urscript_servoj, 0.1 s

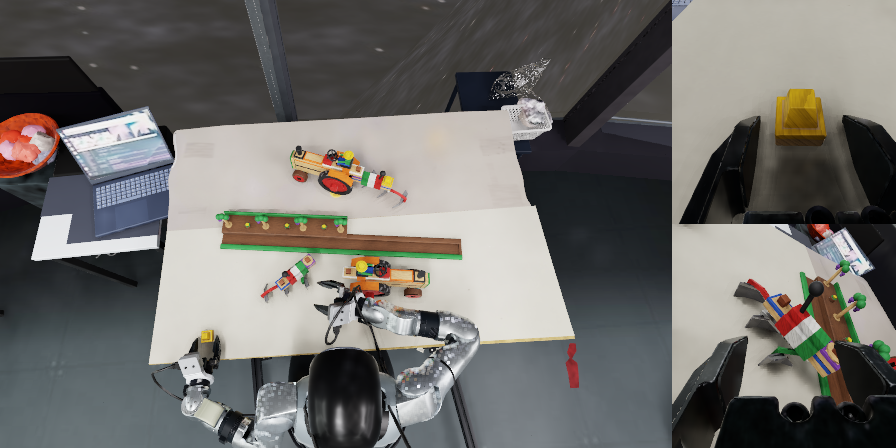R joints -52 -53 62 -39 27 23 3, 238 60 130, 35 88 -32, 83 -13 54, 60. L joints 20 14 62 2 -13 8 -62, 139 388 17, 92 9 -39, 10 -99 1, 53. Camera 77 4 1031, 37 1 -93, -3 -100 -2
servoj([-0.9061, -0.9254, 1.0799, -0.6829, 0.4671, 0.4080, 0.0458]) # right
rq_move(72) # right
servoj([0.3513, 0.2410, 1.0859, 0.0350, -0.2236, 0.1402, -1.0799]) # left
rq_move(92) # left

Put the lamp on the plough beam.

rq_move(71) # right
servoj([0.3210, 0.2504, 1.0670, 0.0595, -0.2004, 0.1337, -1.0559]) # left
rq_move(90) # left
